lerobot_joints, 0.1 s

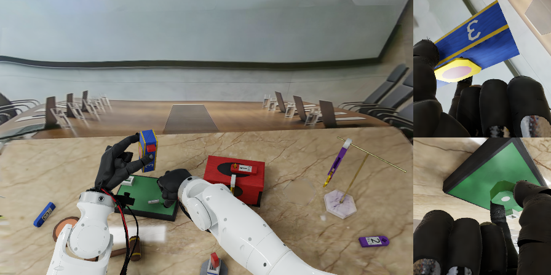R joints -64 -94 48 -64 -72 5 20, 510 135 76, -10 64 -76, -99 -11 4, 22, tips 10 -128 188, 11 -162 187, -3 -130 114, 11 -124 105, 25 -126 96. L joints 91 -77 -88 -92 20 -22 4, 520 157 284, 32 -94 14, 93 34 12, 37, tips -21 131 204, -18 170 191, -25 138 99, -4 131 97, 12 130 94. Camera 33 23 810, 70 -2 -71, -5 -100 -2
{"right_j1.pos": -63.7, "right_j2.pos": -94.1, "right_j3.pos": 48.3, "right_j4.pos": -64.0, "right_j5.pos": -72.4, "right_j6.pos": 5.0, "right_j7.pos": 19.6, "right_grip.pos": 22, "right_thumb_x.pos": 9.9, "right_thumb_y.pos": -128.2, "right_thumb_z.pos": 187.6, "right_index_x.pos": 11.1, "right_index_y.pos": -161.5, "right_index_z.pos": 187.1, "right_middle_x.pos": -3.4, "right_middle_y.pos": -130.1, "right_middle_z.pos": 113.9, "right_ring_x.pos": 11.1, "right_ring_y.pos": -123.6, "right_ring_z.pos": 105.0, "right_little_x.pos": 24.9, "right_little_y.pos": -126.4, "right_little_z.pos": 96.3, "left_j1.pos": 90.7, "left_j2.pos": -77.0, "left_j3.pos": -88.3, "left_j4.pos": -91.9, "left_j5.pos": 20.0, "left_j6.pos": -21.9, "left_j7.pos": 3.9, "left_grip.pos": 36, "left_thumb_x.pos": -20.7, "left_thumb_y.pos": 130.9, "left_thumb_z.pos": 203.8, "left_index_x.pos": -18.0, "left_index_y.pos": 170.4, "left_index_z.pos": 190.9, "left_middle_x.pos": -24.7, "left_middle_y.pos": 138.2, "left_middle_z.pos": 98.8, "left_ring_x.pos": -3.8, "left_ring_y.pos": 130.6, "left_ring_z.pos": 97.4, "left_little_x.pos": 11.7, "left_little_y.pos": 129.6, "left_little_z.pos": 93.7}

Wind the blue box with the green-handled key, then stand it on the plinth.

{"right_j1.pos": -63.7, "right_j2.pos": -94.3, "right_j3.pos": 48.2, "right_j4.pos": -62.5, "right_j5.pos": -72.4, "right_j6.pos": 4.6, "right_j7.pos": 18.4, "right_grip.pos": 0, "right_thumb_x.pos": 9.5, "right_thumb_y.pos": -128.3, "right_thumb_z.pos": 187.7, "right_index_x.pos": 11.0, "right_index_y.pos": -161.9, "right_index_z.pos": 187.3, "right_middle_x.pos": -3.4, "right_middle_y.pos": -130.1, "right_middle_z.pos": 113.9, "right_ring_x.pos": 11.1, "right_ring_y.pos": -123.6, "right_ring_z.pos": 105.1, "right_little_x.pos": 24.9, "right_little_y.pos": -126.4, "right_little_z.pos": 96.3, "left_j1.pos": 90.7, "left_j2.pos": -77.0, "left_j3.pos": -88.3, "left_j4.pos": -91.9, "left_j5.pos": 20.0, "left_j6.pos": -21.9, "left_j7.pos": 3.9, "left_grip.pos": 0, "left_thumb_x.pos": -21.6, "left_thumb_y.pos": 130.9, "left_thumb_z.pos": 204.0, "left_index_x.pos": -18.2, "left_index_y.pos": 170.8, "left_index_z.pos": 191.0, "left_middle_x.pos": -24.7, "left_middle_y.pos": 138.2, "left_middle_z.pos": 98.8, "left_ring_x.pos": -3.8, "left_ring_y.pos": 130.6, "left_ring_z.pos": 97.4, "left_little_x.pos": 11.7, "left_little_y.pos": 129.6, "left_little_z.pos": 93.7}
